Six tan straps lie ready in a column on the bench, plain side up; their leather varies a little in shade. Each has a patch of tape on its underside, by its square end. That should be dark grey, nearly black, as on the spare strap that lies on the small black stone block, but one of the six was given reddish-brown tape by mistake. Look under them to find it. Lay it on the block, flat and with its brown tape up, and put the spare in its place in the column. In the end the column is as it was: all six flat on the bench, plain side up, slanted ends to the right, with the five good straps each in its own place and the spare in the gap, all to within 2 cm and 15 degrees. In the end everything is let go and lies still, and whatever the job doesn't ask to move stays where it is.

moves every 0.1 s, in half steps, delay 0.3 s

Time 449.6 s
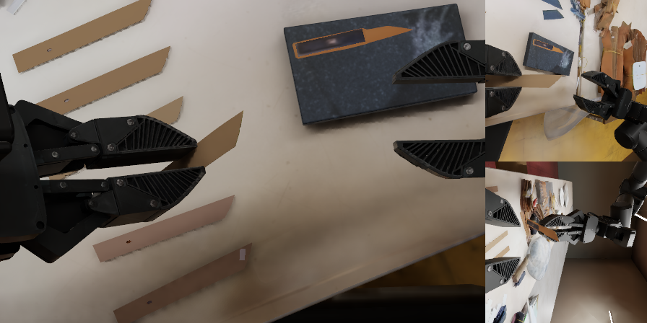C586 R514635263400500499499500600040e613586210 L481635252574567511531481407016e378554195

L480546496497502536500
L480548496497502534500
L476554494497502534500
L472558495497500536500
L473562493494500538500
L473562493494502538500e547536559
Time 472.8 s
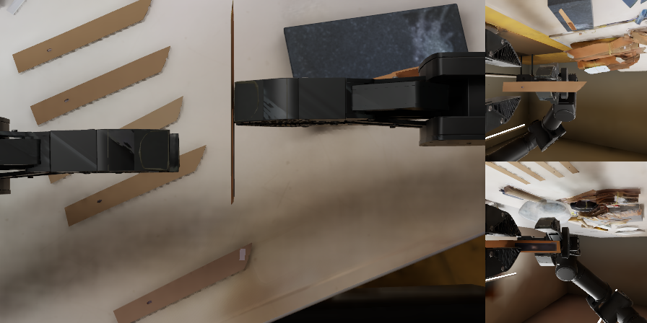C586 R489631262400500500500400501015e603574230 L479633254600501502501400500040e388572206

R496500502 L516498500
R496500502 L510496499
R496500502 L510496499500500498493
L512498499500500500493
L514498499500500500494
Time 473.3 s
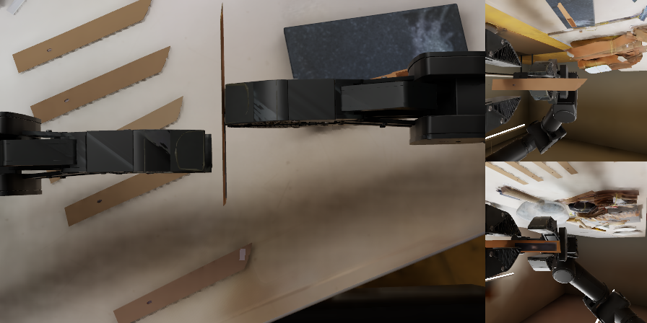C586 R487632262400500498500400500015e601575231 L485633254600501502501400500040e389573207

L512496499
L508498499
L504498498500500498478
L502498500500500498478
L502498500500500500484
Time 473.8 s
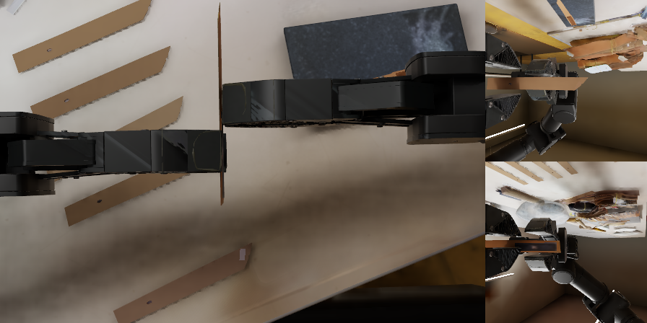C586 R487632262400500498500400500015e601575231 L487633254600501502501400500033e389573207

L500500500500500500494
hold
hold
hold
L500500500500500500507
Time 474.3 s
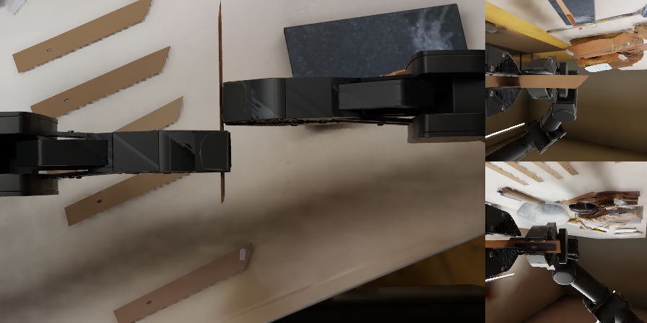C586 R487632262400501499499400500015e601575231 L488633254600500502500400500015e389574208

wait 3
R498498500500500502516
R498498500500500502516
R500502500500500500512
R502504500
R502504500
hold
hold
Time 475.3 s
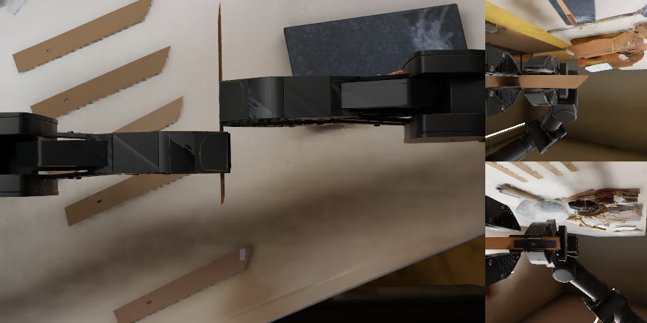C586 R486631262400500498500400500029e601575231 L488633254600500502500400500015e389573208

R522502496500500500510 L486502499509508513500
R545500490500500500510 L474506496518518524500
R550500481500500498508 L468502499522520526500
R543496472 L470502497521518528500
R535492465 L472506495519518528500
R534492463 L473508493520520526500
R530494461 L475514490522520526500
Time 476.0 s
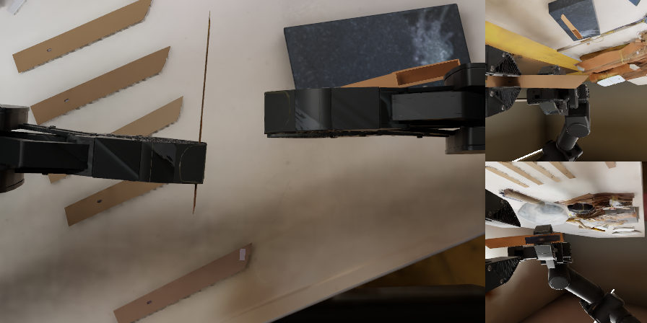C586 R494632260400500499500400500039e606573228 L483636252598518491517402488015e388569208

R528494460 L475516488522520526500
R524496464 L479518484520520526500
R523498470 L479520484519520528500
R512498481 L480524480519520528500
R505500492 L482524480520520526500e496498496
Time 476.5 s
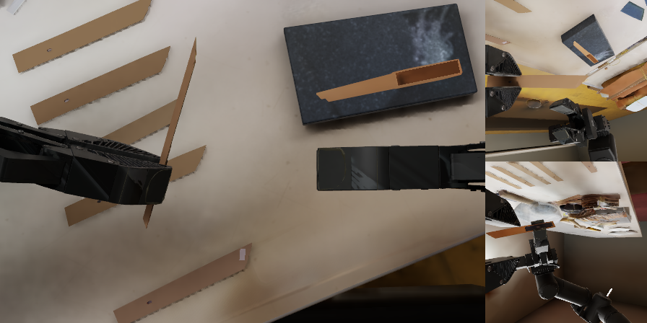C586 R502630251400500498500400499039e614570222 L475641249587545480537413466015e386563209

L482528478518520526500e498502498
L486528481518520526500
L488530479520522526500
L490528479520522526500
L490532477518522526500
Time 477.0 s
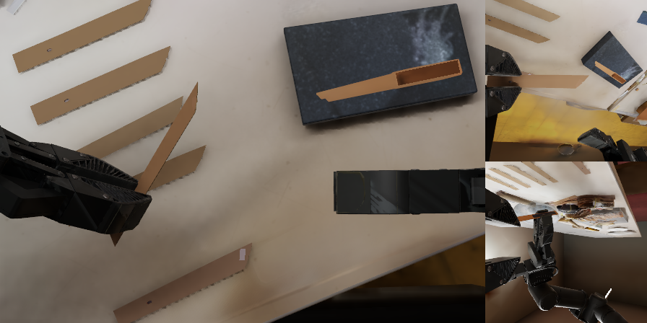C586 R504629248400500499500400499040e617569219 L469649245568570476549433444015e385561208

L492532479520522526500
L494532477519522528500
L494532477517522528500
L498532480518522526500
L498532482518520526500
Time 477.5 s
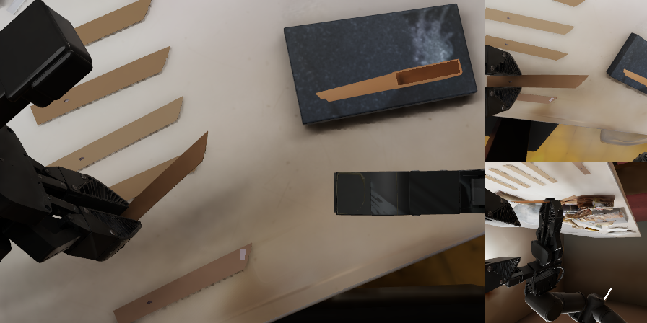C586 R504629248400500498500400500040e617569219 L465658241542589481551459425015e387561211

L500532482516520526500
L500532484516522526500
L501532486515522528500
L501530486515522528500
L503526490509512515500
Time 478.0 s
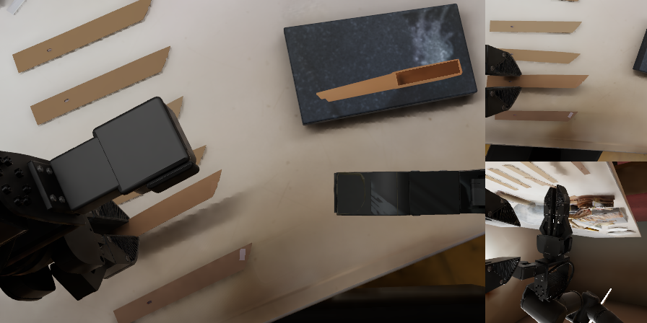C586 R504629248400500498500400500040e617569219 L463667238515599493544487411015e393565218

L501524490
L496514498500500500514e503492506
L500506496498500500511e503490508
L500500502500500500508
hold
